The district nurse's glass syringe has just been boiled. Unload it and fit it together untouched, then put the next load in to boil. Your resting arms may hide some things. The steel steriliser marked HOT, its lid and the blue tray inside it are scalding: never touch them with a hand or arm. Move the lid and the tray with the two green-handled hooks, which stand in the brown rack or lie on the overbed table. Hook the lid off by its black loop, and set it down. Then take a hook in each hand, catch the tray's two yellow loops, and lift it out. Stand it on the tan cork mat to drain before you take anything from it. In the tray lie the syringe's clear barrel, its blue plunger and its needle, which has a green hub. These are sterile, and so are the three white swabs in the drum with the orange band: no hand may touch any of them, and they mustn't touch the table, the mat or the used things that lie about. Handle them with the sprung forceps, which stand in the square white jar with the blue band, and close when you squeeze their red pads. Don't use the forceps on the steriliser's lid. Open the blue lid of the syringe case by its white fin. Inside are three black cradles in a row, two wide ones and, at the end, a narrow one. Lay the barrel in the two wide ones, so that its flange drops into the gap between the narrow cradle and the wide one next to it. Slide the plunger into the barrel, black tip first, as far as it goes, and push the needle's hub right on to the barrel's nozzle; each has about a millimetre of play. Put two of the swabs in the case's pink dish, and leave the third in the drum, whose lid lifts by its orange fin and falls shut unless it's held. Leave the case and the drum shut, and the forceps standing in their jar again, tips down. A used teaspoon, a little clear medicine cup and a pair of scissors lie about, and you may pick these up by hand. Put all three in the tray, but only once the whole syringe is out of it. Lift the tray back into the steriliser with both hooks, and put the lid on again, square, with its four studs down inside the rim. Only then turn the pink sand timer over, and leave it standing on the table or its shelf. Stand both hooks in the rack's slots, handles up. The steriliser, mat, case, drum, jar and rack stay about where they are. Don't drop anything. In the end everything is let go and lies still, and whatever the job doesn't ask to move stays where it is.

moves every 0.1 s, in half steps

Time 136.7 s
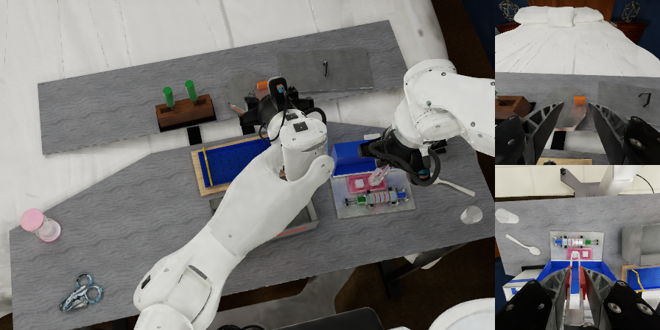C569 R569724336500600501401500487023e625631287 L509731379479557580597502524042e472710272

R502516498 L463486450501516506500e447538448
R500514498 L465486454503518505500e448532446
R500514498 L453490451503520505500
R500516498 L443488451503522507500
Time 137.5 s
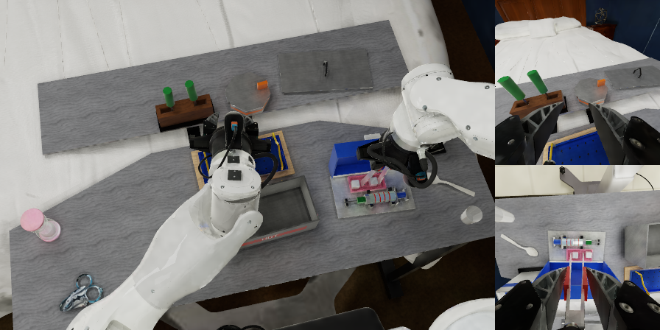C569 R569727337499600501401499487035e625632288 L492725362498553585599509496042e442714253

R501504496500500498491 L462492466501514504500
R501504496500500498490 L462490468503514505500
R503502496498500498494 L458490459503520507500e410448453
L440486453502522509500e400430442
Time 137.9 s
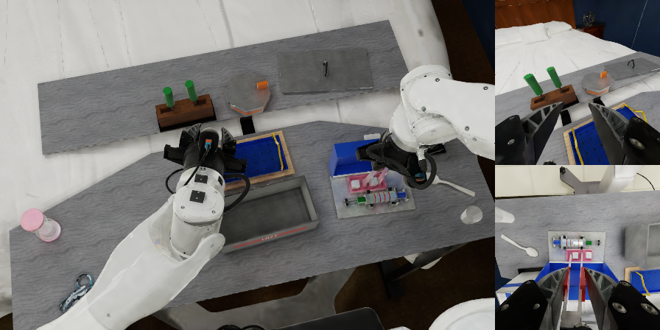C569 R569727336500600501401500487027e625632289 L484723354508552585598513483042e426706244

L464488468503516507500
L460490467503514505500
L456490456503520505500
L438486452504520509500
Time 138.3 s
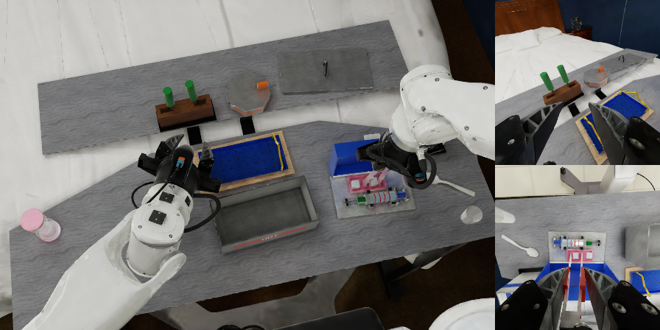C569 R569727336500600500401500487027e624632289 L475721346518550585594517470042e413693233

L462492468501514506500
L460494467500514508500
L456490458503520507500
L440490453504522509500
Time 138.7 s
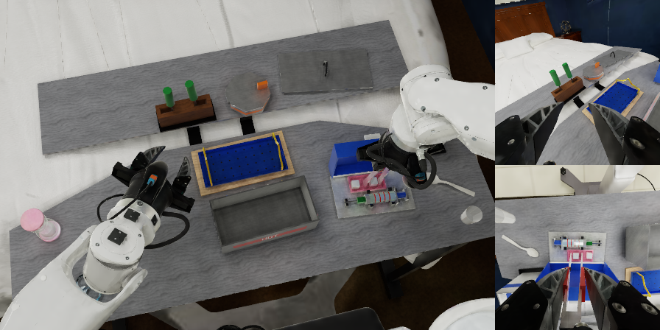C569 R569727336500600500401500487027e624632289 L467718338528549583588521458042e405675222

L460496467501514506500
L460500465500514508500
L458498455503520507500
L442502447502522511500
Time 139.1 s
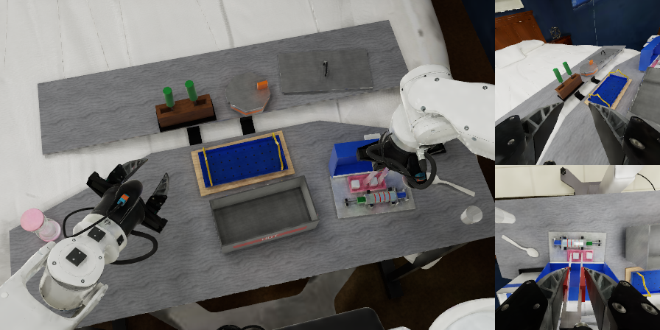C569 R569727336500600500401500487027e624632289 L459716330537549579580526447042e403655214

L458506465498514508500
R500482500 L459512463493508515500
R500464500 L457510450490512520500
R495458503 L457508452488512520500
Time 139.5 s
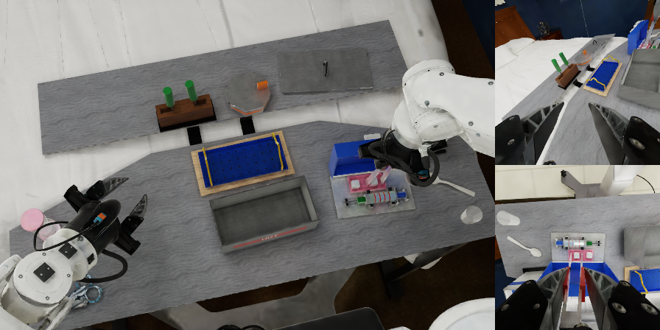C569 R570723336501600500401501488027e625631288 L450718321538557573572531438042e406640210

R498466500504486501500 L458510455488512520500
R501470494507474497500 L456512448487514522500e526432493
R501474494507476497500 L457512452490514520500e525438497
R501474494507476497500 L457516450488514520506
